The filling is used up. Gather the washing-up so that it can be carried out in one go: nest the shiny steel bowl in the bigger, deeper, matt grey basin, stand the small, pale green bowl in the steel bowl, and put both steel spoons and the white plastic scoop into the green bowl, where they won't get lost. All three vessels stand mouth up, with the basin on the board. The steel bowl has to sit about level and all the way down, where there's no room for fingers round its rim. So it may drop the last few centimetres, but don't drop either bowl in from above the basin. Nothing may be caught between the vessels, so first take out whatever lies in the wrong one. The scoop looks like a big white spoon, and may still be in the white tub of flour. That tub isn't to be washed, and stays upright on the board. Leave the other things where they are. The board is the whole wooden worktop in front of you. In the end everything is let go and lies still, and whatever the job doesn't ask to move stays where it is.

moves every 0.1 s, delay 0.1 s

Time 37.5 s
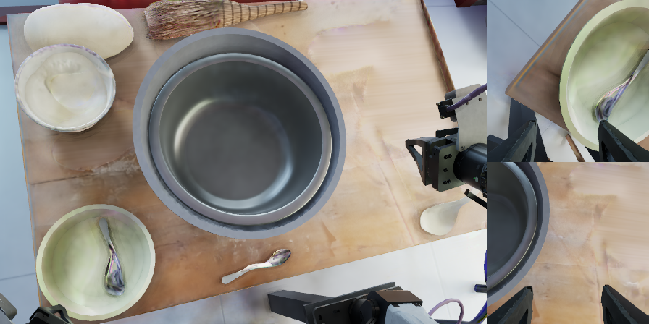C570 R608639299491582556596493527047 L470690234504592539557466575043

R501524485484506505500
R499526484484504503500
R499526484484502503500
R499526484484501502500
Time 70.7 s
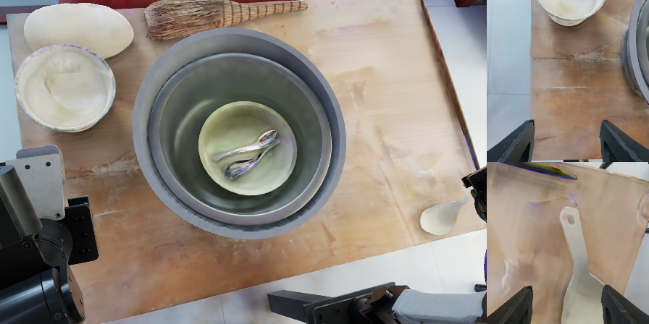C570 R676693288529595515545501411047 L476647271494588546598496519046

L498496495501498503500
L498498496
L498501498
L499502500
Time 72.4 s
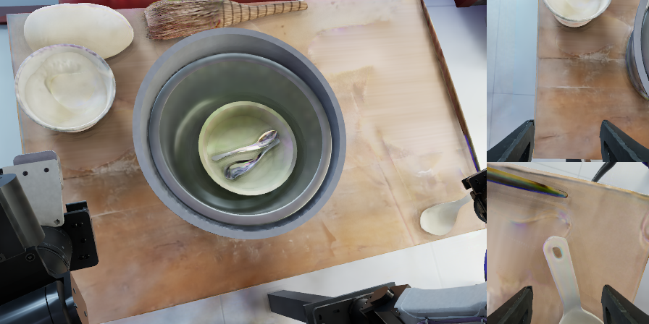C570 R682701289530594515544500410047 L476646269491588547598499521046

R498516498
R497517498
R496518498
R496515497
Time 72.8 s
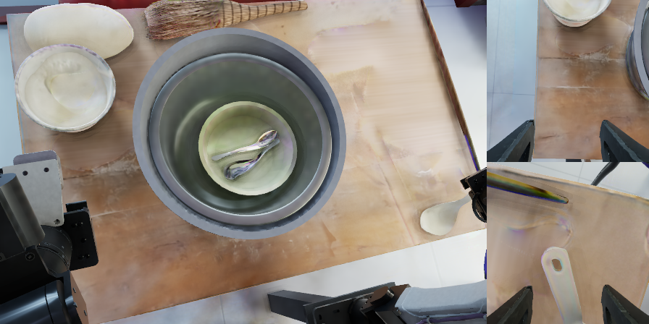C570 R684703289531594515544500410047 L476646269491588547598499521046

R495512497
R495509496
R494509496
R494509496499498502500
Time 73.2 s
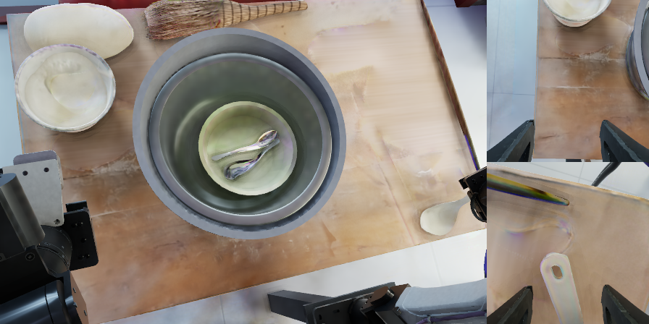C570 R684704290531594516545500410047 L476646269491588547598499521046

R493509495499498503500
R494508496
R497505498
R498502499
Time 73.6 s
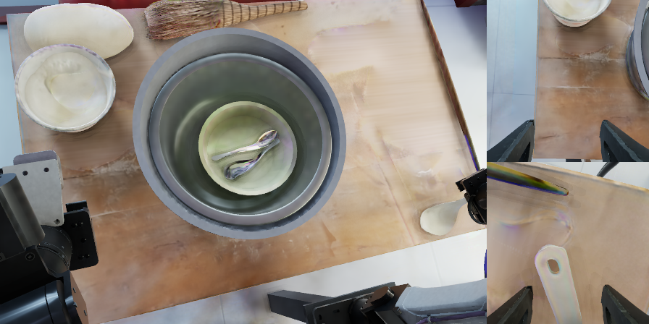C570 R683706289529595515546501411047 L476646269491588547598499521046

hold
hold
hold
hold
R500499500500500499460
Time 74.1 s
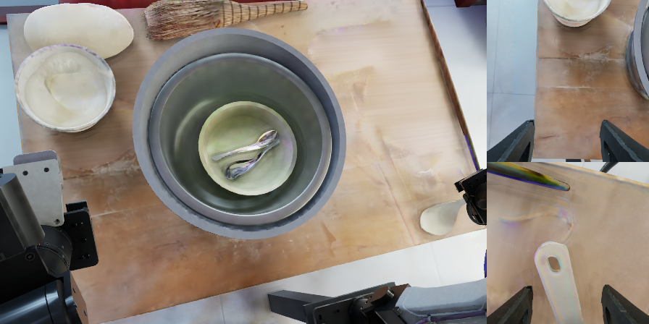C570 R682707289528595516546501411047 L476646269491588547598499521046

R500500500500500499460
R500499500500500499473
R501498501500501500487
R501498501500501499487
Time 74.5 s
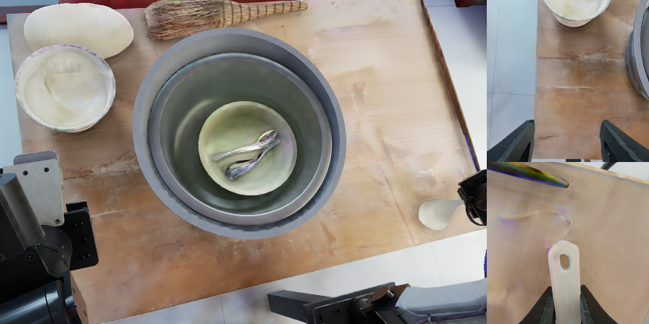C570 R682707288528595515546501411015 L476646269491588547598499521046

R501498501500501499487
R501487501
R501477501500500500490
R502457501
R503439502
R498425501501499500490
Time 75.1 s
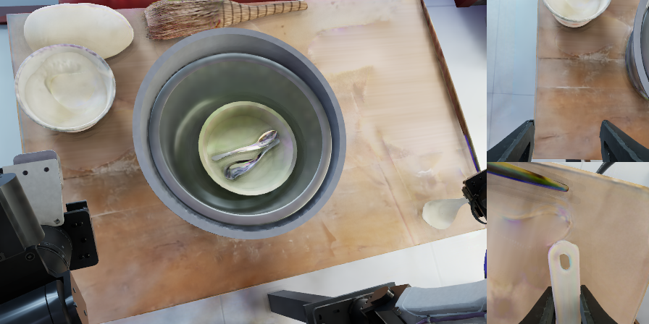C570 R683702289528595515546500411015 L476646270491588547598499521046

R492422498
R478427496497499505490
R466432496496499506490
R449443498496499508490
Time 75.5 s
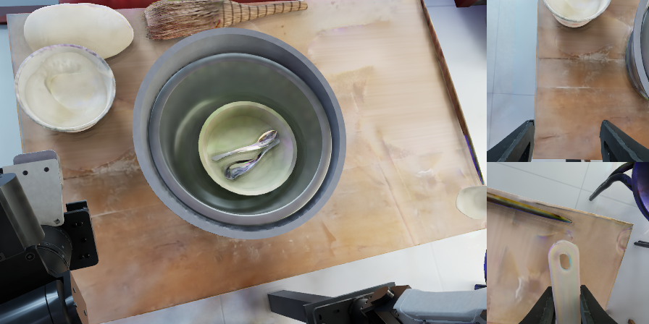C570 R685677291531593518546502411015 L476646270491588547598499521046

R437450500497499508490
R437465499497500507490
R443476498497502506490
R449483498498503504490
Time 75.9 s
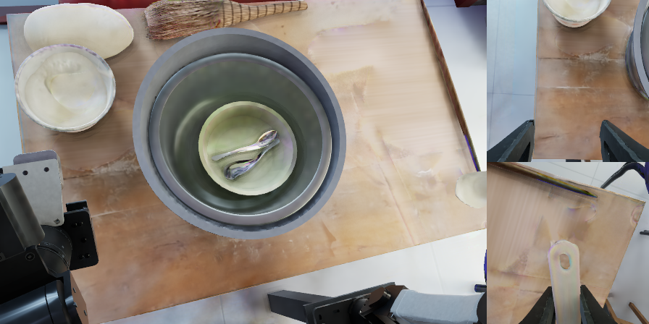C570 R668662295525595519551504414015 L476646270491588547598499521046

R465487497498504503490
R466488499500504501490
R465490501501504501490
R458491504501503500490
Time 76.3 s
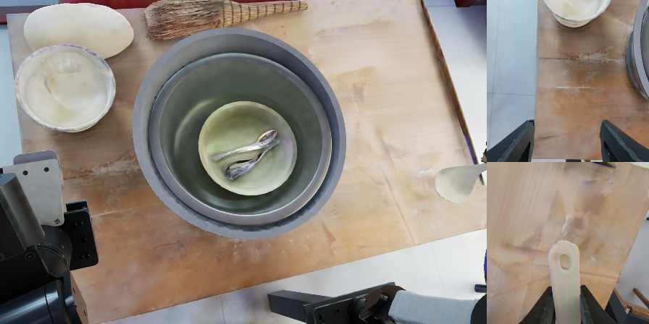C570 R655660297521596518550505414015 L476646270491588547598499521046

R465494501
R467497499500504501490
R466499498500504501490
R460499500500504501490
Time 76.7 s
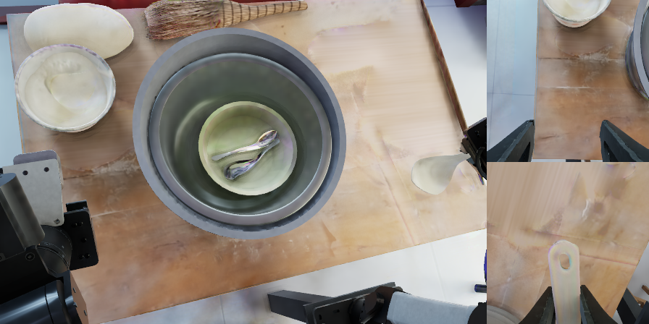C570 R643659301520596520551507414015 L476646270491588547598499521046

R467498499500503501490
R468498499500504500490
R467498500500504500490
R461497501500504500490
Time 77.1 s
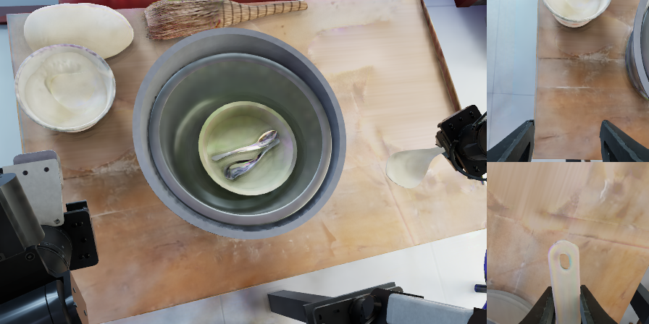C570 R631659303518596521551509415015 L476646270491588547598499521046

R469498500500503500490
R472497501500505500490
R470497504500505500490
R463497507500504500490
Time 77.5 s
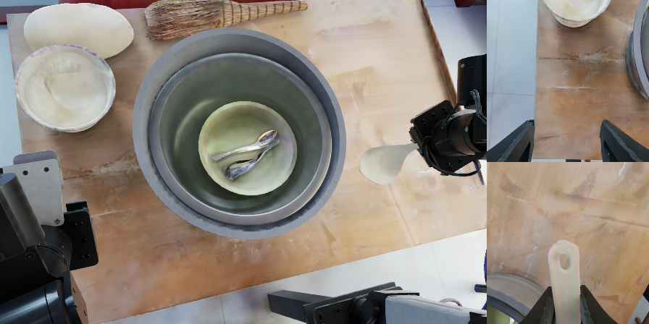C570 R619659305517596522552511415015 L476646270491588547598499521046

R470498506500503500490
R472498505500504499490
R470497505500504499490
R464497507500503499490
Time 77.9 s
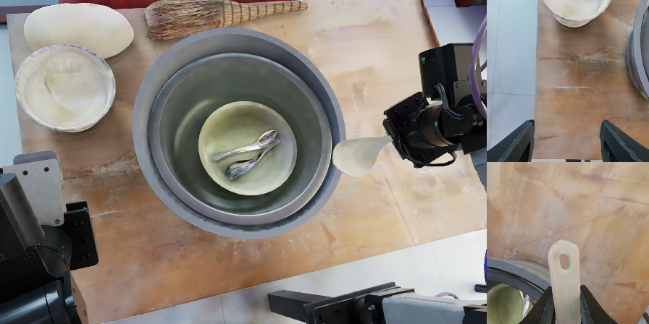C570 R607659307515596523552512415015 L476646270491588547598499521046

R470497505
R472499505500504499490
R471500505500504499490
R463501506500503499490
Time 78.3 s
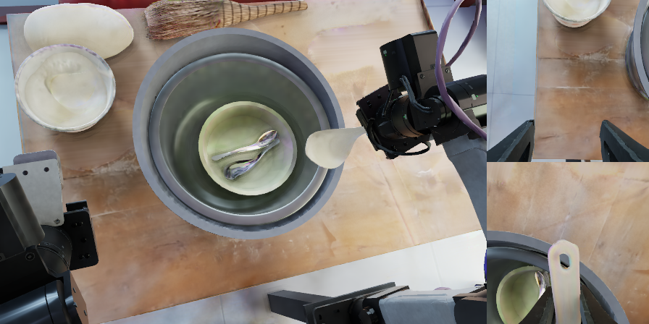C570 R595659311513596524551514415015 L476646270491588547598499521046

R471501504
R473505504499503498490
R473509505499503498490
R467513507499502498490
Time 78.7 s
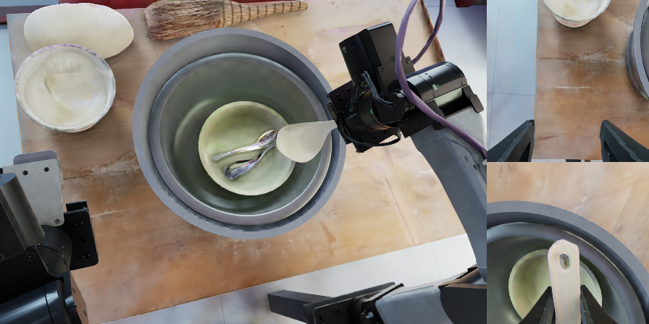C570 R584660313512596524551515415015 L476646270491588547598499521046

R473512505499502498490
R477517505499502498490
R479521506499502498490
R475528508498501497490
